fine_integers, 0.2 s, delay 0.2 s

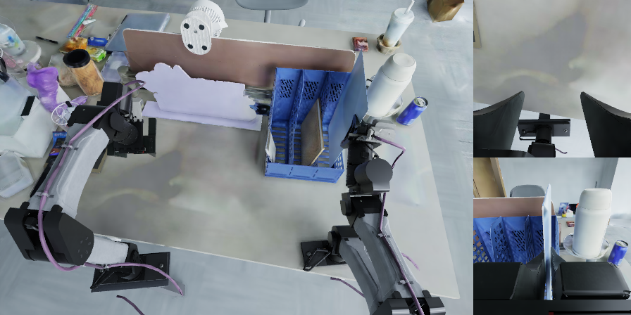R 293 -356 288, 93 -22 30, -23 -97 -2, 4. L 296 262 188, 39 -1 -92, -4 -100 0, 83. Camera -143 -6 874, 50 -2 -86, -7 -100 -2
29300,-35634,28802,17432,-2222,23927,436,29569,26247,18816,30721,-690,6270,8329

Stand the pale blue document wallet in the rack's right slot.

28969,-35692,26042,17790,-2506,24465,0,29577,26249,18810,30721,-688,6276,8412
